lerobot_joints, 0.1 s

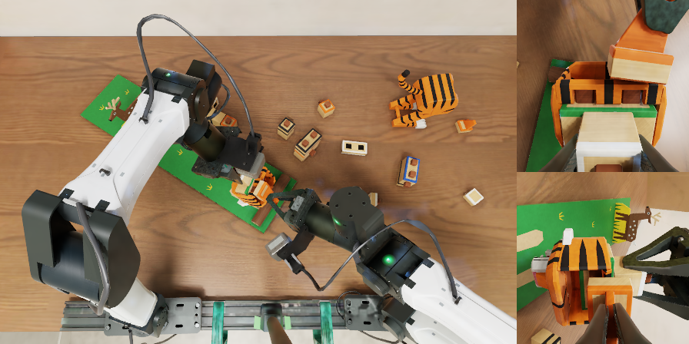R joints 44 59 25 7 -15 -100, 216 1 182, 47 76 -44, 18 41 90, 5. L joints -19 105 87 -77 34 97, 274 64 171, -25 -50 -83, -92 40 4, 31. Camera 65 33 784, 33 -1 -95, -1 -100 0
{"right_j1.pos": 43.7, "right_j2.pos": 59.1, "right_j3.pos": 24.7, "right_j4.pos": 7.5, "right_j5.pos": -15.4, "right_j6.pos": -100.5, "right_grip.pos": 6, "left_j1.pos": -18.9, "left_j2.pos": 104.9, "left_j3.pos": 86.7, "left_j4.pos": -77.3, "left_j5.pos": 34.1, "left_j6.pos": 96.7, "left_grip.pos": 34}

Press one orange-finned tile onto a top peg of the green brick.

{"right_j1.pos": 43.7, "right_j2.pos": 59.1, "right_j3.pos": 24.7, "right_j4.pos": 7.5, "right_j5.pos": -15.4, "right_j6.pos": -100.5, "right_grip.pos": 0, "left_j1.pos": -20.0, "left_j2.pos": 103.0, "left_j3.pos": 86.7, "left_j4.pos": -77.3, "left_j5.pos": 33.4, "left_j6.pos": 95.4, "left_grip.pos": 0}
